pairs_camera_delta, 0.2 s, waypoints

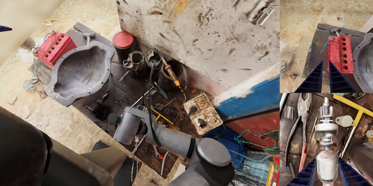R 5 198 724, 17 24 96, 95 20 -22, 49. L -581 -286 570, 26 -38 89, 93 33 -14, 16. Camera 778, -1 -34 -94

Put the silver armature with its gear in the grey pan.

R: position x=-6 y=-22 z=-27 rotation rx=-1.6 ry=+4.3 rz=-0.8 grip=-42 | L: position x=+0 y=+0 z=+0 rotation rx=+0.0 ry=+0.0 rz=-0.1 grip=+1
